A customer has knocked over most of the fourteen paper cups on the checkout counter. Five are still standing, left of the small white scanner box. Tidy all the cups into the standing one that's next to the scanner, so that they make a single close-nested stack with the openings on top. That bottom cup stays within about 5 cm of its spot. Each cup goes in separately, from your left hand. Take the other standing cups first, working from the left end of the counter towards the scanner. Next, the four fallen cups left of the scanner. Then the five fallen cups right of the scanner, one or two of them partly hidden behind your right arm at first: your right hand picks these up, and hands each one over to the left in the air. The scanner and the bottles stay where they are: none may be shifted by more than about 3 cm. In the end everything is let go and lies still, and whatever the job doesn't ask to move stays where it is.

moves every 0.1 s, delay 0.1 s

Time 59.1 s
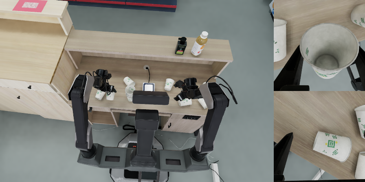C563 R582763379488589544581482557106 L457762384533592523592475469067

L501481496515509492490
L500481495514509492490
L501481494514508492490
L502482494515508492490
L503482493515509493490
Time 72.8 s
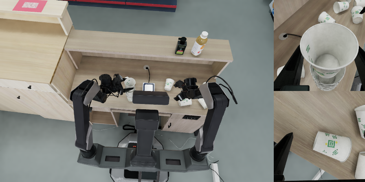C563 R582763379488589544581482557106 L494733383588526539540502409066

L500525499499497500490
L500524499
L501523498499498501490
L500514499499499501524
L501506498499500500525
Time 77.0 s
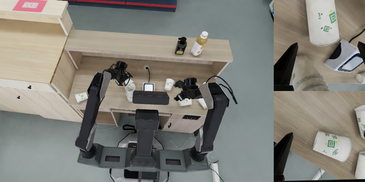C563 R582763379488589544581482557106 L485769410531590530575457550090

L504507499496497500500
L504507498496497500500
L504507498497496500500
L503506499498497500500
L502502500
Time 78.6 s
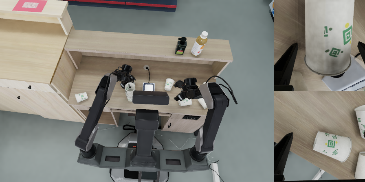C563 R582763379488589544581482557106 L491786412529592525571461559088

L500501500500500500484
L500499501501500500484
L500499501500500500484
L500499501500500500484
L500500500500500500484
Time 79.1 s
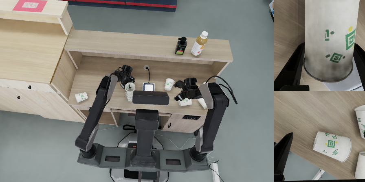C563 R582763379488589544581482557106 L491787412529592525571462559066

L500499500501500500484
L500500500500500500492
L500500500500500500492
L500490500500500499492
L500480500500499498490
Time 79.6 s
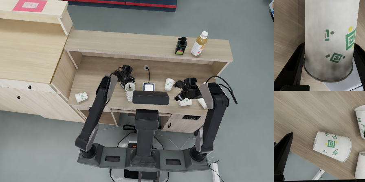C563 R582763379488589544581482557106 L491787412529592525571462560066

L500469500498496492490
L500463500497494486490
L495460498496492485490
L490460496495491485490
L490459495495491484490
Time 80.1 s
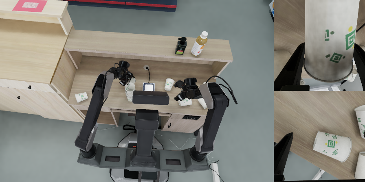C563 R582763379488589544581482557106 L492771411544587522557454568066

L490459495496491484490
L489461494496491485490
L489462494495491485490
L488464494495491484490
L486465494496491484490
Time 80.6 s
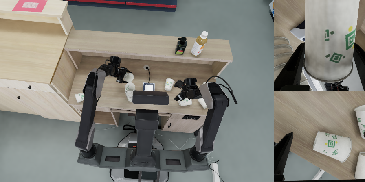C563 R582763379488589544581482557106 L489752408564574522531450581066

L485467493495491485490
L486467492495492485490
L488469490495492484490
L490470488495492484490
L496470485495493485490
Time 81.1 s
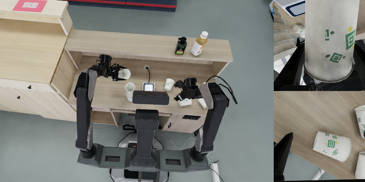C563 R582763379488589544581482557106 L484736404579556525505454589066

L502468483494493485490
L508471483495495487490
L511474485497496489490
L508485490498498494490
L504495494
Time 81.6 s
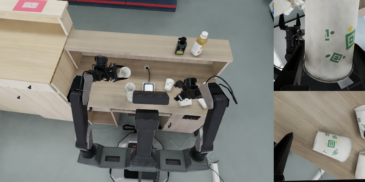C563 R582763379488589544581482557106 L486722398587541529486465593066

hold
hold
hold
hold
hold
hold
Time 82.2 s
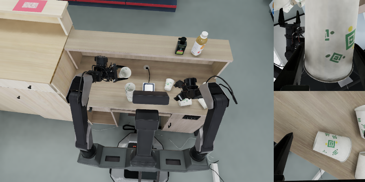C563 R582763379488589544581482557106 L486721397587540529485465593066

hold
L504498494497500495490
L508497487495500491490
L512498480492501488490
L513496476490501486490
L512498477490506488490
L511501479490510490490
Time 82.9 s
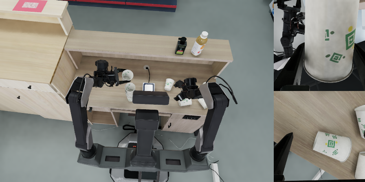C563 R582763379488589544581482557106 L491720389594527523482482597066

L508502486490508490490
L506506490491506491490
L503507494494503494490
L502506497495500495490
L501505499497499496490
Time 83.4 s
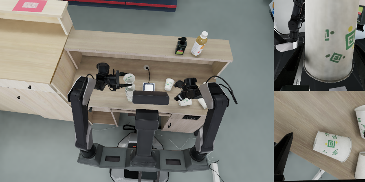C563 R582763379488589544581482557106 L494720383598515510490499600066

L500506499498499498490
L500512499498498499490
L500516500
L500520500499497500490
L500521501499497500490
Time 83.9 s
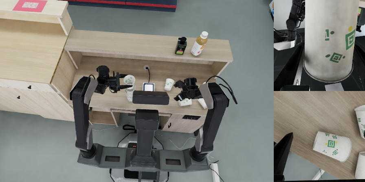C563 R582763379488589544581482557106 L494724382599512512488502599066

L500521500500497500490
L500521500500497501490
L500522499499497501490
L500521500
L499522500499498500490
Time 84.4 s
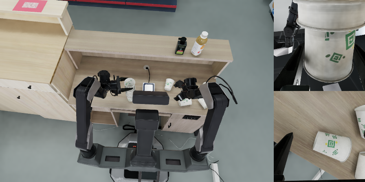C563 R582763379488589544581482557106 L494733383598512517483501599066

L499521500499497500490
L499514500499498500525
L499506500499499501525
L499501501500499501517
hold
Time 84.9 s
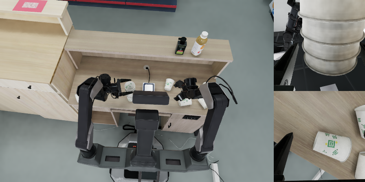C563 R582763379488589544581482557106 L494740382597513519481503598089

hold
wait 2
L490490498
L480480495
L472477495501496504500
L469481495501492510500
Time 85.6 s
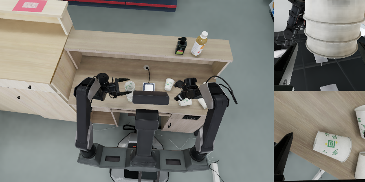C563 R582763379488589544581482557106 L490736381597514519480503598090

L467495493499490513500
L465506492500489514500
L476509494499493510500
L477514495497494509500
L473518497499494512500
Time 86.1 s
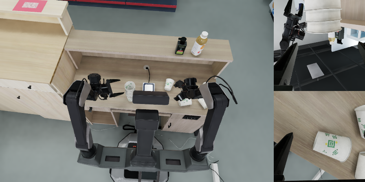C563 R582763379488589544581482557106 L477736379589532532467496594090

L474518497499494511500
L473517497498494510500
L470520496498493512500
L472518497498494511500
L472517496498495511500
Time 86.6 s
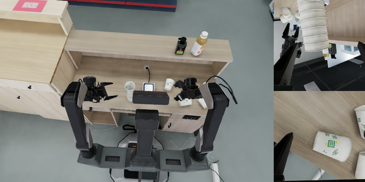C563 R582763379488589544581482557106 L464745377577550540460489591090

L468518497498494512500
L470516497498494511500
L469516496498495511500
L466517496497495512500
L468516497497495511500
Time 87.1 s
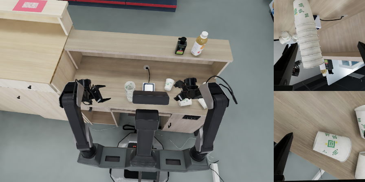C563 R582763379488589544581482557106 L450754376562565544456481588090

L468514498498495512500
L465514497497495513500
L467513497497496511500
L466512498498496511500
L463512498497496512500
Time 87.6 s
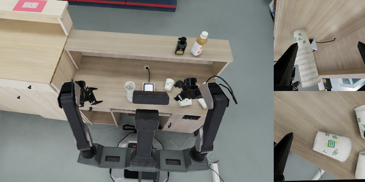C563 R582763379488589544581482557106 L434761374544578545456475586090

L464511498497496512500
L464509499497496512500
L462510498497496512500
L464509498497496511500
L464509498497496512500
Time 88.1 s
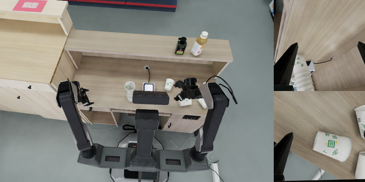C563 R582763379488589544581482557106 L417766373523587544458469585090

L463508499497496513500
L467507500497497512500
L471506501497497511500
L476506502497497510500
L479505502497498509500
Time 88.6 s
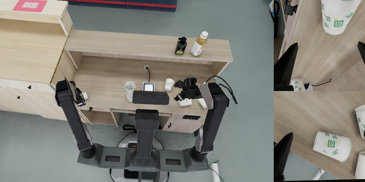C563 R582763379488589544581482557106 L402770373502592540461464585090

L483504503498499507500
L490502503499499504500
L491502503499498504500
L491502503498498505500
L491503504498499506500
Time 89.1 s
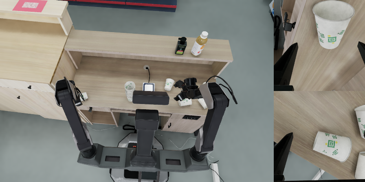C563 R582763379488589544581482557106 L396771374491593537463463585090

L493503505499500505500
L494503505499500505500
L493503506499499506500
L495502505499500503500
L498501504
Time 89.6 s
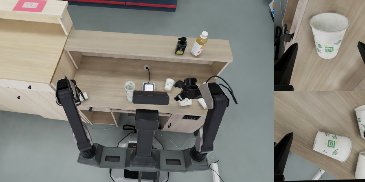C563 R582763379488589544581482557106 L392773375482592534465462586090

L499499503
hold
hold
hold
hold
hold
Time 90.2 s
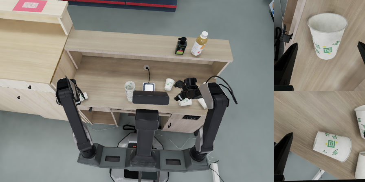C563 R582763379488589544581482557106 L392773376482592533465462586090

hold
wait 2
L498510503
L496520507
L495527509
L495526509500501500500
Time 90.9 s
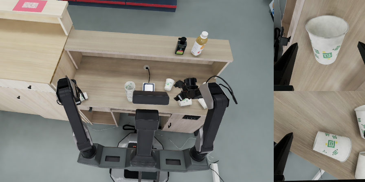C563 R582763379488589544581482557106 L391777377482592533465462586090

L496523509
L496520509
L498512506500500500492
L500504503501500501492
L501500501501501501484
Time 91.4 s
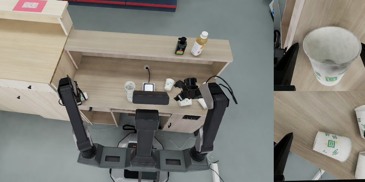C563 R582763379488589544581482557106 L389787380482593533465463586085

L501499501501501500484
L501499500500500500484
L500499499500500500484
L500499500500500500484
L500499500500500500484
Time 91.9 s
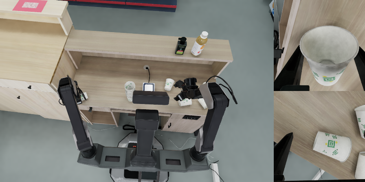C563 R582763379488589544581482557106 L389787381482592534466461586066

L500499500500500500492
L500500499500500500492
L501491499501501501492
L502481499501502502490
L507474502505507506490
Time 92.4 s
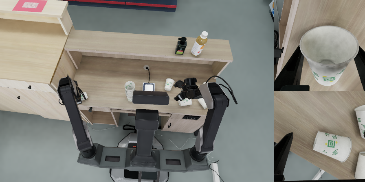C563 R582763379488589544581482557106 L389785381482592535467461586066

L512473505508511508490
L519475507509514508490
L522475509510516507490
L523475511510516506490
L524476511510516506490
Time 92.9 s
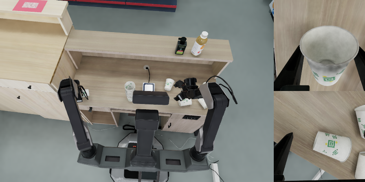C563 R582763379488589544581482557106 L396772385481583552491446584066

L525476512511517506490
L525476511511517505490
L525477511510516505490
L525477511510516506490
L526477510511517506490
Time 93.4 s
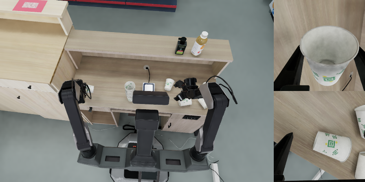C563 R582763379488589544581482557106 L408761391491571570520432571066

L526477509511516505490
L526478508510516505490
L526478509510516506490
L526478508511516506490
L527478507511516505490
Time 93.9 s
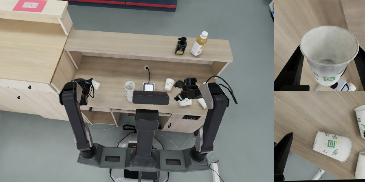C563 R582763379488589544581482557106 L420750396508556582545424547066

L527480506511516505490
L527479506511516506490
R498502505498504502500 L527480505511516506490
R496503510496509503500 L528480505511516505490
R493505517494513505493 L528481504511515505490
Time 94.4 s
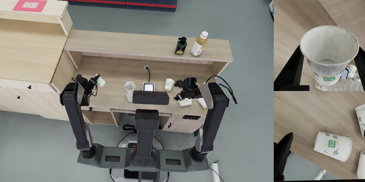C563 R582763380488589544583485553106 L433740399528541587561423517066

R491507518492514506493 L528481504511515506490
R490509519492515506491 L528481504512516505490
R490509519492515506494 L527480504512516505490
R489509519492515506492 L527481503513515506490
R489509519492515506495 L528482502512515505490
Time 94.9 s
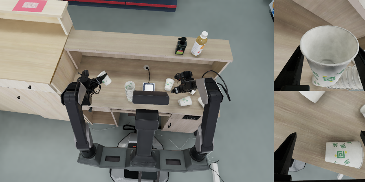C563 R579766389489593535596500528094 L447731400548528583568429484066

R489510519492515506493 L528483502512515505490
R489510518491515506495 L527483502513515505490
R489510517491516506500 L528484500513516505490
R489510516492515506500 L526486500511514504490
R492508510495508504500 L517491500507509503490
